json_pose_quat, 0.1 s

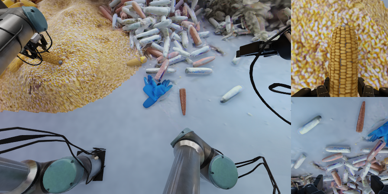R 377 -361 435, 51 -2 -86, -1 100 -3, 88. L 577 562 201, 3 7 -100, -93 36 0, 53. Camera 93 0 753, 38 -2 -93, -1 -100 1
{"right": {"position": [0.377, -0.361, 0.435], "rotation": [0.263, -0.006, 0.965, -0.012], "gripper": 0.088}, "left": {"position": [0.577, 0.562, 0.201], "rotation": [0.030, -0.566, 0.824, 0.020], "gripper": 0.053}}

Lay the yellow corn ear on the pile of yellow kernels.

{"left": {"position": [0.573, 0.581, 0.197], "rotation": [0.027, -0.577, 0.816, 0.021], "gripper": 0.012}}
